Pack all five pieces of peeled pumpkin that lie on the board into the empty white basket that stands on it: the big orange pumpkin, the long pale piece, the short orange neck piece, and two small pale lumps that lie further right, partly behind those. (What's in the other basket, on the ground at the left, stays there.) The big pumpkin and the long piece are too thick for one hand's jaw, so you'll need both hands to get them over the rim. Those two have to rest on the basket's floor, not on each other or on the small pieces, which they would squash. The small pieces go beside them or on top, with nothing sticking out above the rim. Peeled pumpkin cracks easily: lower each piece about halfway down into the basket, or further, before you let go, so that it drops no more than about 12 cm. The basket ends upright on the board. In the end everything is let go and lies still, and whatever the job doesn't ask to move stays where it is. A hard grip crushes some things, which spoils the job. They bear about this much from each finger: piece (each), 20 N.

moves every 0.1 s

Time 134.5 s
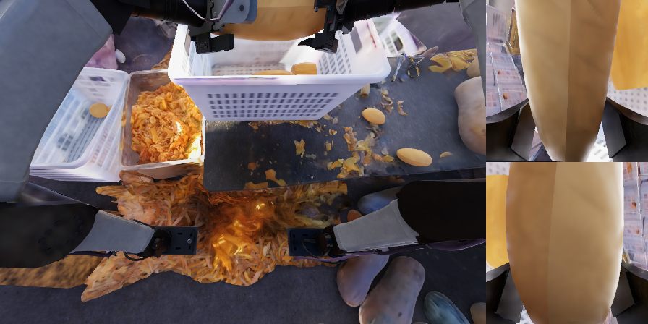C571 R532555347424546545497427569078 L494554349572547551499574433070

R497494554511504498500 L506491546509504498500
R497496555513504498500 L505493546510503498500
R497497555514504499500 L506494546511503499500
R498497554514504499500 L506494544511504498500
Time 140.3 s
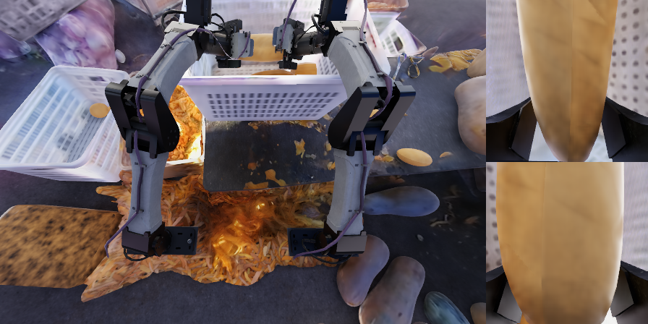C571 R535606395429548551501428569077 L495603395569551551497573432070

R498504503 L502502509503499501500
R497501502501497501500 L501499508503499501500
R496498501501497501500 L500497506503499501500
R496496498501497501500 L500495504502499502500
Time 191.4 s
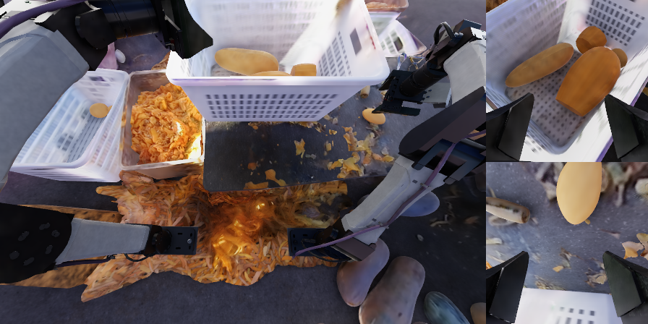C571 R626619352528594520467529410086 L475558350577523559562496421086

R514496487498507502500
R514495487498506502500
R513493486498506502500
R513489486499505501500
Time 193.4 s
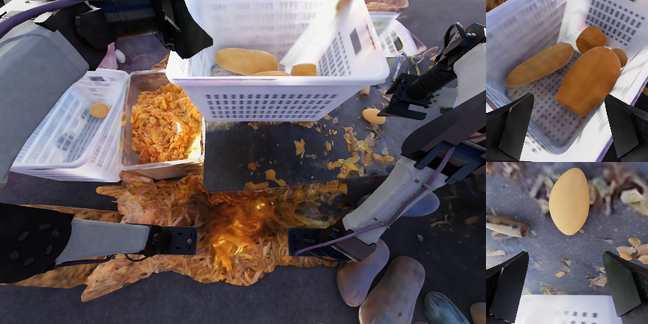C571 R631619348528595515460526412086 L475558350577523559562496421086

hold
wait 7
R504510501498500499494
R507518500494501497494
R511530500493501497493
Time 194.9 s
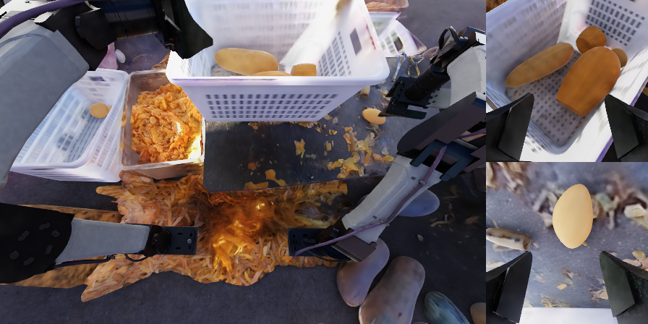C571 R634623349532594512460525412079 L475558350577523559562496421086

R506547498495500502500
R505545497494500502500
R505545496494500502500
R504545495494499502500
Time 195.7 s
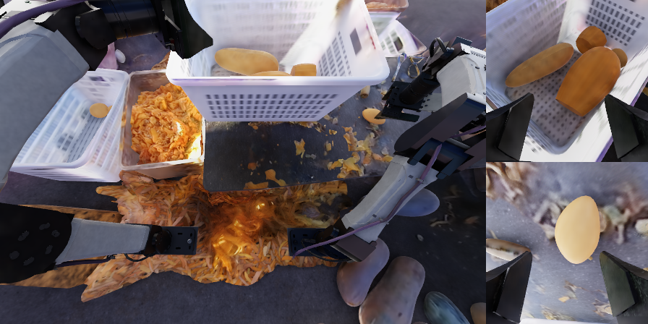C571 R637629351533594512460526412079 L475558350577523559562496421086

R502541493494499503500
R501537494494499503500
R501533494495499502494
R501532493495499502494
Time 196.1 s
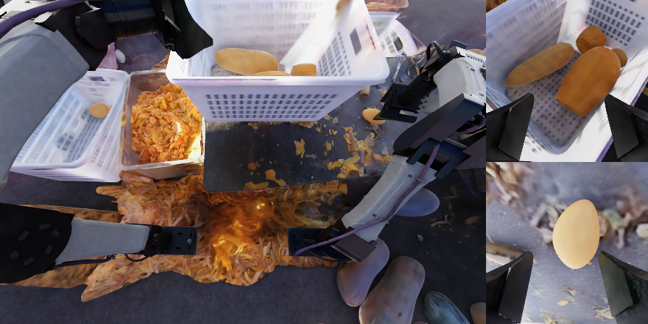C571 R637631351533594512460525412075 L475558350577523559562496421086

R501532493495499502488
R500533492494499503488
R499530492494500503488
R499524494496500502488
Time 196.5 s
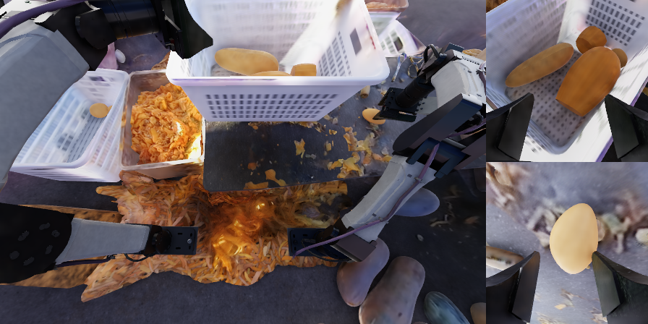C571 R637633350532594511461524411058 L475558350577523559562496421086

R500523495496501502488
R500522496497501502488
R501522498498501501488
R502521500498501501488
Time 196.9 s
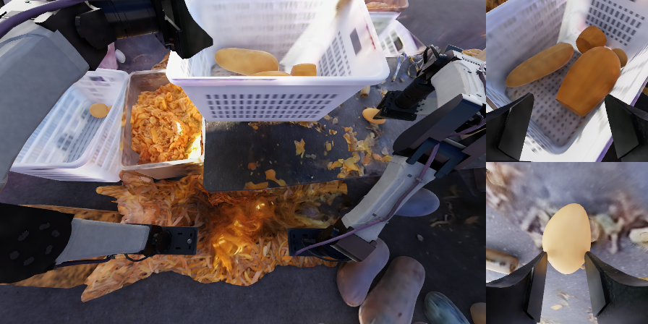C571 R637634349531595509461521410041 L475558350577523559562496421086

R502521500499501501488
R502520502499502501488
R502520502499502501488
R502521501499502501488
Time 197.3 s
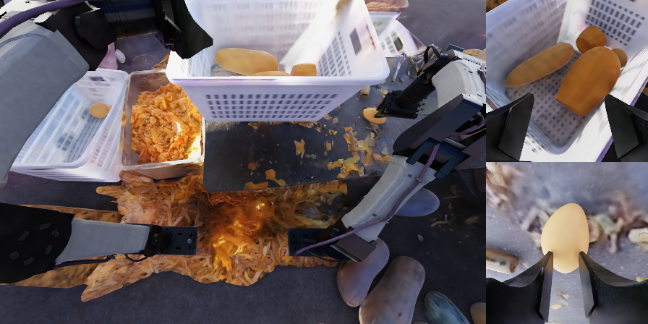C571 R637634349532594509461522410028 L475558350577523559562496421086

R501522501499502501488
R501522501499502501488
R501522501499502501488
R501522501499502501490
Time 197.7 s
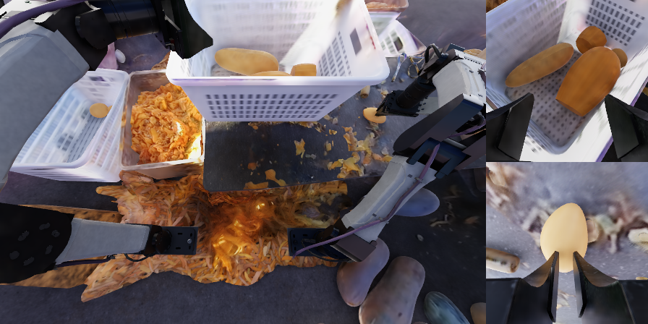C571 R637633349532594509462522410014 L475558350577523559562496421086

R500523501499502501491
R500523500499502502494
R499523499498502502495
R499523499498502502500
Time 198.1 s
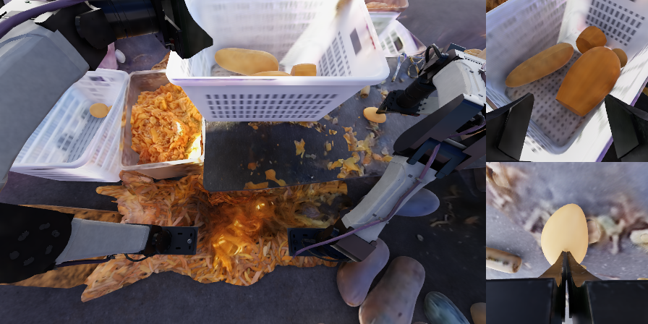C571 R637633349532594510462523410000 L475558350577523559562496421086

R499523499498502502500
R499523499498502502500
R495508499498502502500
R491493498498502502500
R492489500498502502540
R494484501498502502540
R495485501499501502540
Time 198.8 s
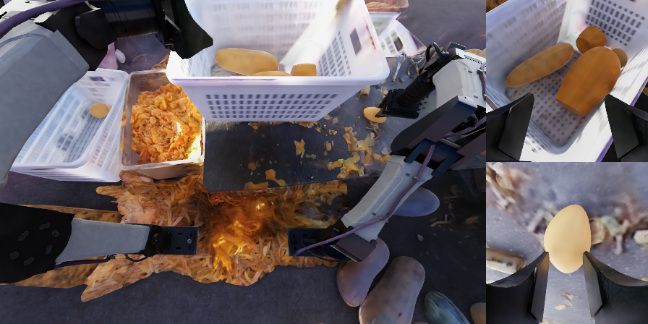C571 R638633350532594510460523411042 L475558350577523559562496421086

R493485498499501501540
R492485496499501501540
R493485497499501501524
R493484497499501501507
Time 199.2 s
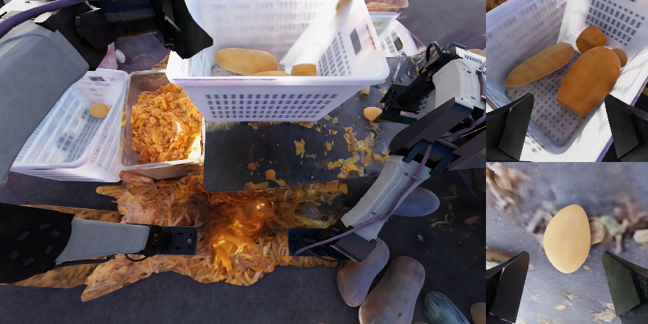C571 R638633350532595508460521411086 L475558350577523559562496421086

R494484498
R495487499
R495491500
R496493500
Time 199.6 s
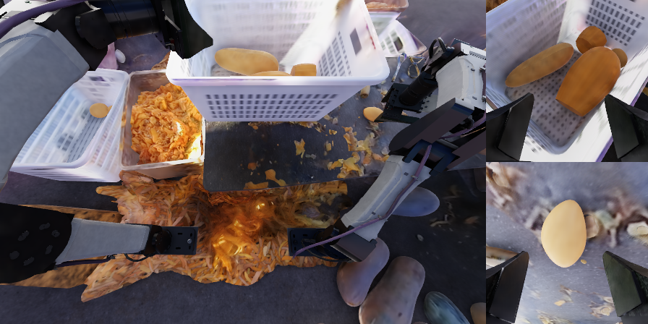C571 R637631349531595507459520411086 L475558350577523559562496421086

R498493502
R500494503
R501494502
R502496502
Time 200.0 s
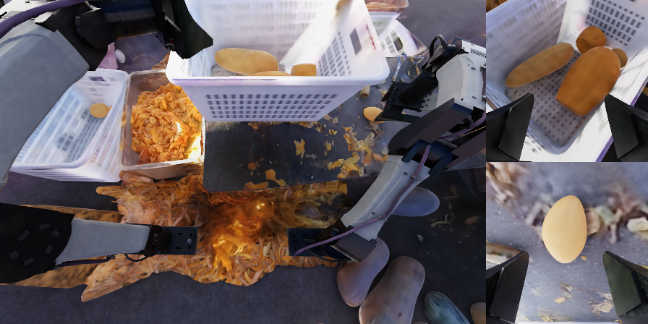C571 R636630349531595507459520411086 L475558350577523559562496421086

R501498501
R501498501
R501498501
R501498501
R501498501
R501498501
R501498501
R501498501
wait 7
R502505501500500499500
R503512502500501498500
R504518502499501497495
R503522501498502497495
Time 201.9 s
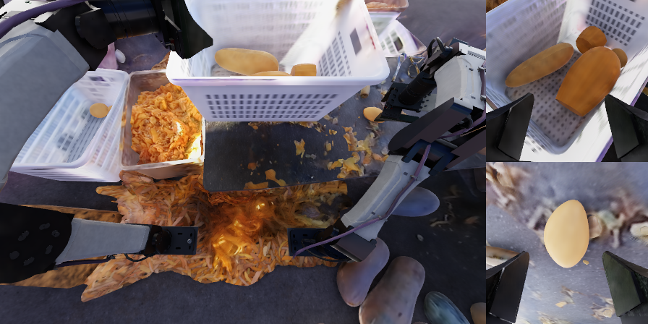C571 R638631350533594507459521411084 L475558350577523559562496421086

R502521501498502497500
R501518501498502498500
R500519500
R500521499
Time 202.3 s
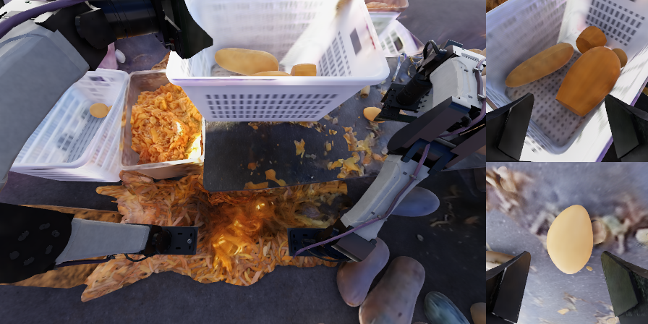C571 R639632351536593507459523412082 L475558350577523559562496421086

R500524499497501500500
R499527498496502500500
R498529497495502500500
R497529496495501501500
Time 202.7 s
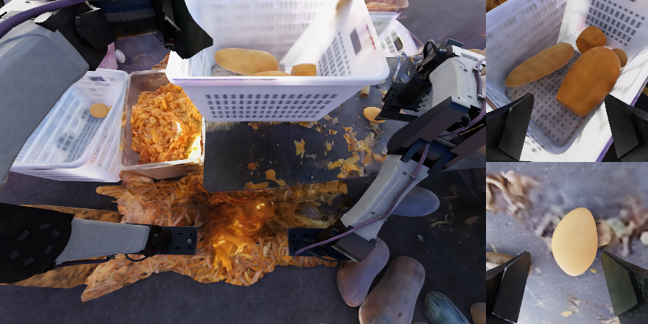C571 R640632352539592508459525412082 L475558350577523559562496421086

R496530496495501502500
R496530495495501502500
R496530495495501503500
R496530494495500503500
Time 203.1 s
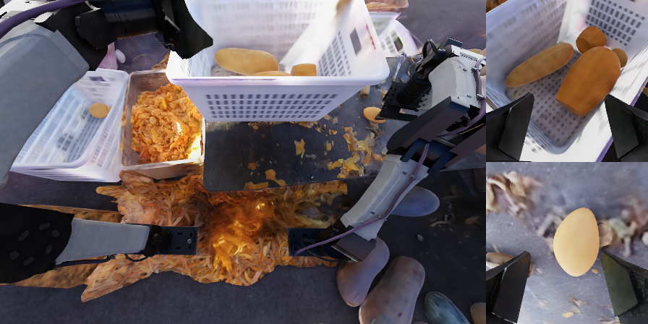C571 R640632352539592508458525413082 L475558350577523559562496421086

R495530494495500503500
R495528494495500503500
R497519497497500502500
R499508499
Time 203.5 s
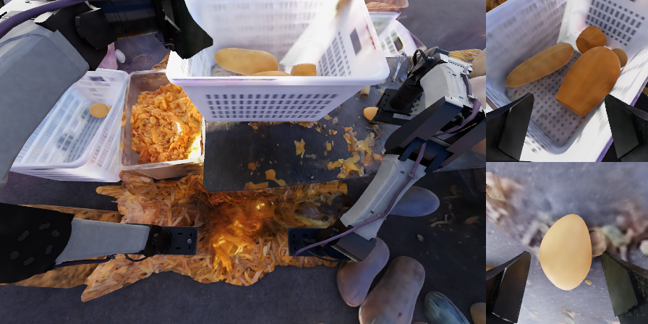C571 R639639351537593504458521412082 L475558350577523559562496421086

R500500500
hold
R500499500
R500498500
hold
R500498500500500500494
R500499500500500500494
R500499500500500500488
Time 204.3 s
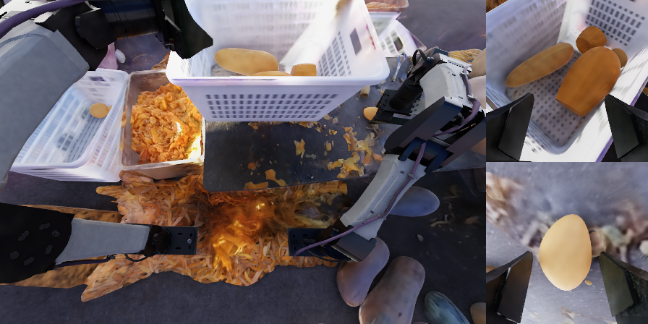C571 R639639351537593504458520412075 L475558350577523559562496421086

R500499500500500500488
R500498500500500500488
R500498500500500500488
R500497501501500500488
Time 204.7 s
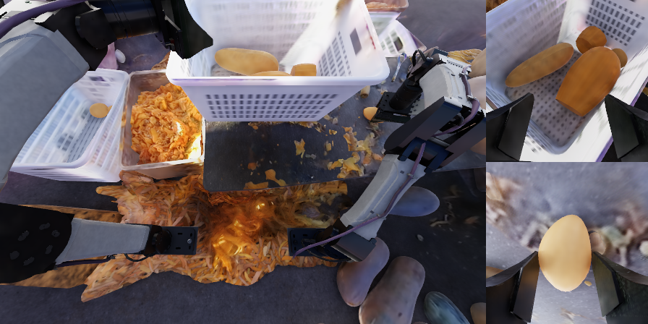C571 R639639350537593503458520412057 L475558350577523559562496421086

R501497501501500500488
R501497501501500500488
R500497501501500500488
R500497501501500500494
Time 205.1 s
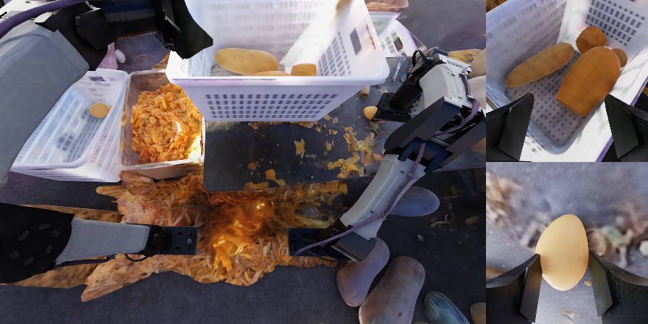C571 R639639350537593503458520412052 L475558350577523559562496421086

R500497501501500500494
R500497500500500500494
R500497500500500500504
R500497501
R501497502
R501498501
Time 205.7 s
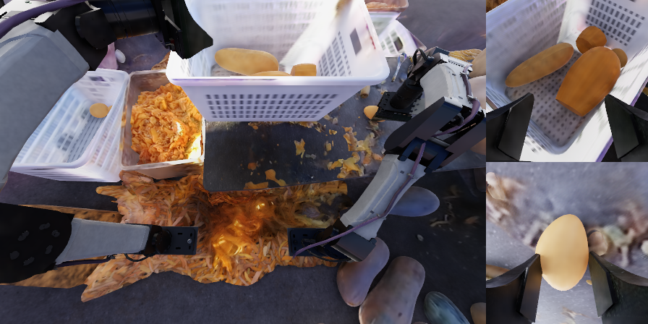C571 R639638351538592504458521412052 L475558350577523559562496421086

hold
hold
R499501499
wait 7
R495498493
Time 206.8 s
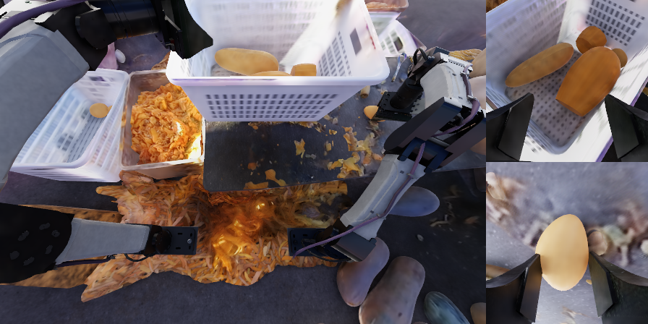C571 R639639351537593504458521412052 L475558350577523559562496421086

R491495486
R486494479
R485492477
R487492482
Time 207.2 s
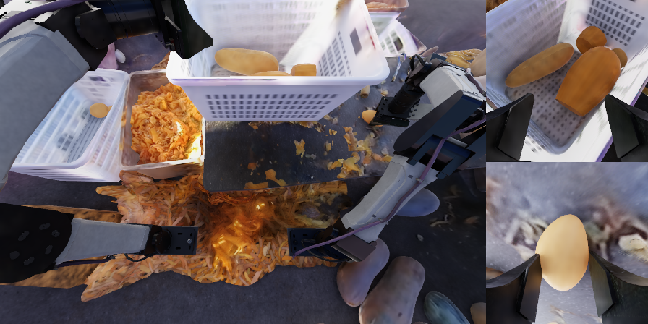C571 R636639345537593503456520412052 L475558350577523559562496421086

R490493485
R490494487
R490495487
R490496487
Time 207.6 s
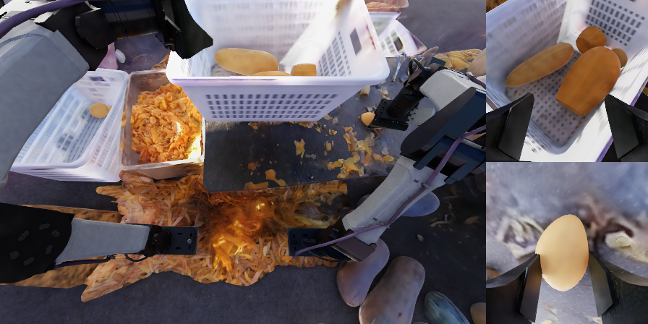C571 R634639343538592504456522413052 L475558350577523559562496421086

R490497487
R491497488
R491497489498498501500
R492497490497497501500
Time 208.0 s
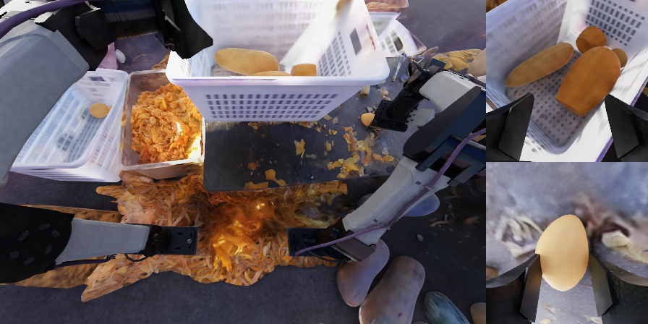C571 R634639342538592505456523413052 L475558350577523559562496421086

R492498490496497501532
R492498490496497502532
R492499490494497503522
R492502489491498505500
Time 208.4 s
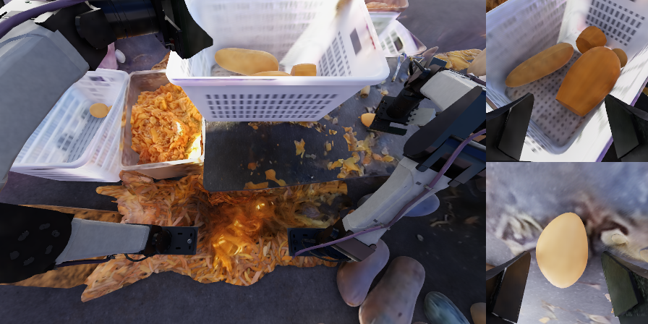C571 R633638341538593504457521412082 L475558350577523559562496421086

R493503491488498506500
R497505497487499507500
R498510497487499507500
R495514491485499507500
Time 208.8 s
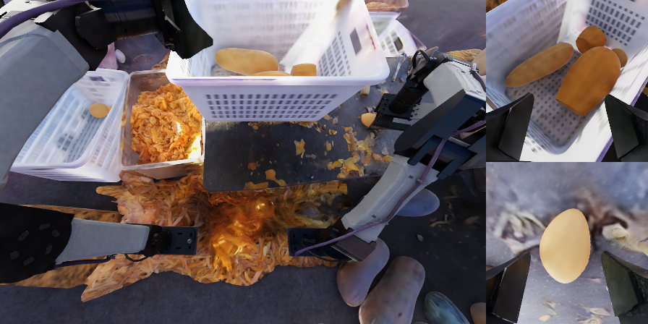C571 R633637342533594497457512411082 L475558350577523559562496421086

R493512487488499506500
R494509489491499504500
R496506490494499502500
R499505495496500501500
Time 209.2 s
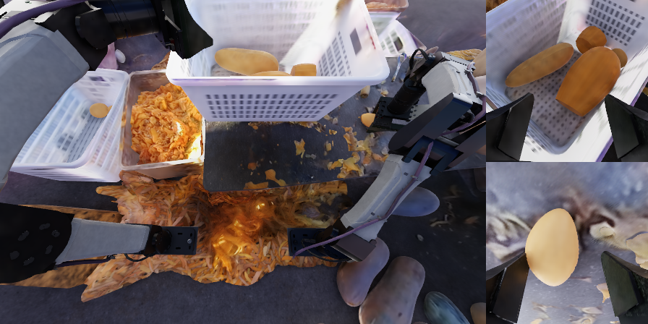C571 R631638340529595490456504410082 L475558350577523559562496421086

R501506498
R501506499
R501506499
R500505498
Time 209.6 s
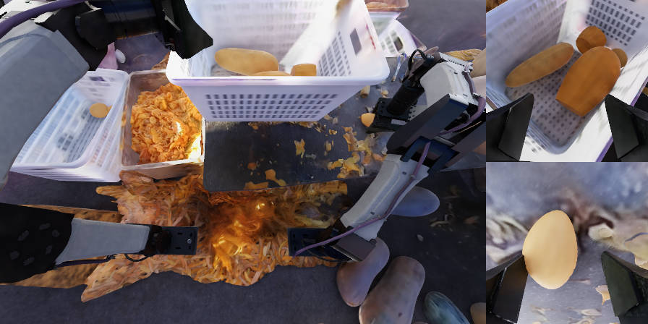C571 R631640340529595488456502410082 L475558350577523559562496421086

R501502500
hold
hold
hold
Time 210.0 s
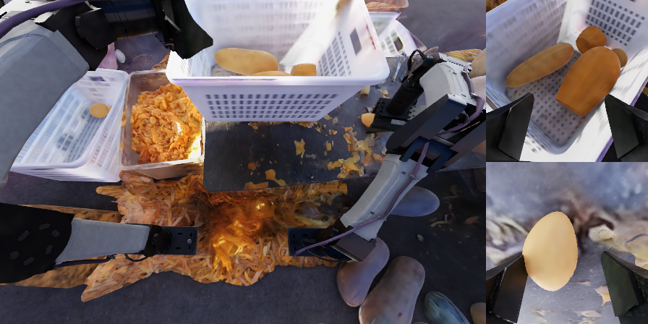C571 R632640340529595488457502410082 L475558350577523559562496421086

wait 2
R501501501500500500494
R502501503500500500494
R502501503500500500488
R501501502500500500488
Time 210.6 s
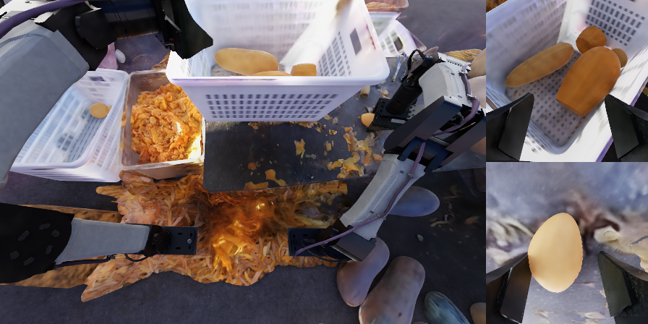C571 R632640341530595488457502410071 L475558350577523559562496421086

R499501500499500500488
R499500500500500500488
R500500500500500500488
R500500499500500500488
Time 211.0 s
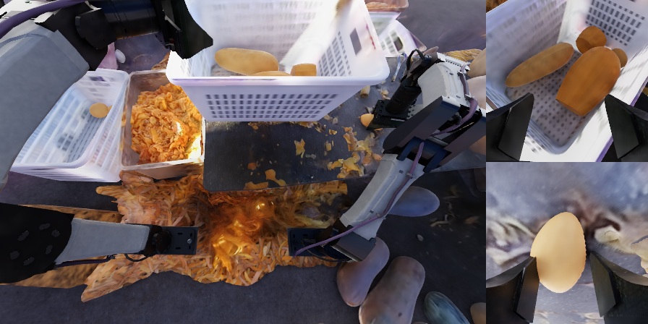C571 R632640341530595488457502410054 L475558350577523559562496421086

R500500499500500500488
R500500499500500500488
R500500499500500500488
R500500499500500500494
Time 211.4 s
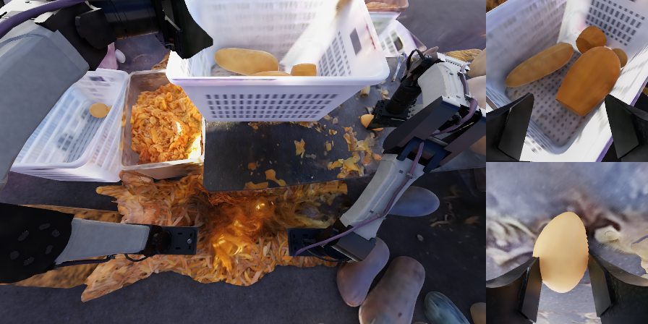C571 R632640341530595488457502410050 L475558350577523559562496421086

R498491498500500500495
R496482496500500500495
R493465495500500500505
R490448494501500499500
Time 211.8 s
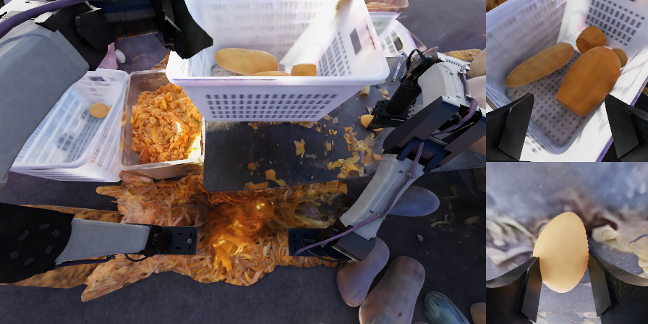C571 R631640340529595486457500410050 L475558350577523559562496421087

R490431496504494495500
R493420501509488491500
R497429502510489491500
R500430505512486489500
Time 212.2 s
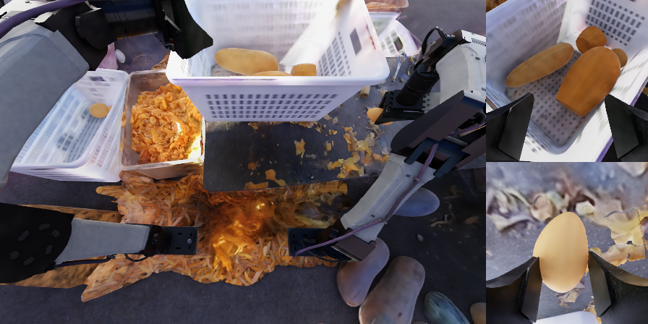C571 R627626338532594490464502407050 L475558350577523559562496421087

R502437508513483488500
R499434509513480487500
R498424513515478485500
R496416516517477484500
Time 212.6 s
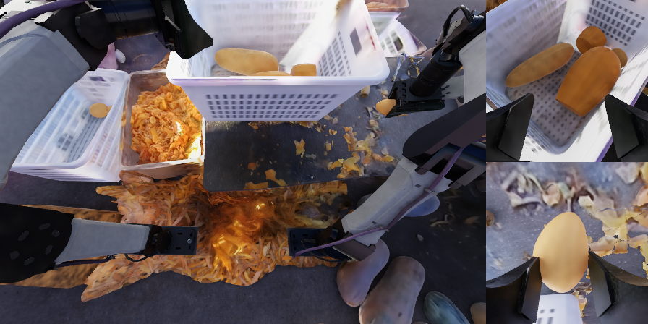C571 R625609337540592503484511402050 L475558350577523559562496421087

R494414515518476483500
R491418514517476484500
R489421514516476484500
R484424517516476484500
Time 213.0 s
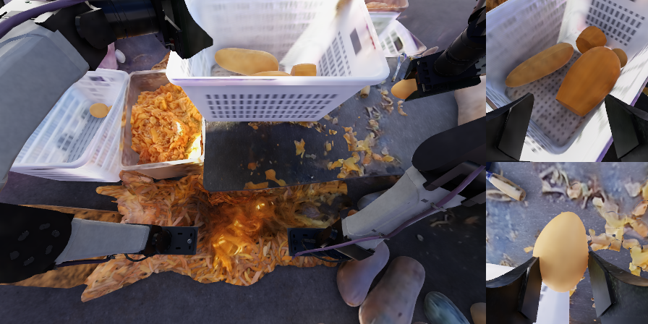C571 R621591338547585521508520402050 L475558350577523559562496421087

R480424518516476485500
R474422521518475485500
R470419523519475484500
R479430520519482487500
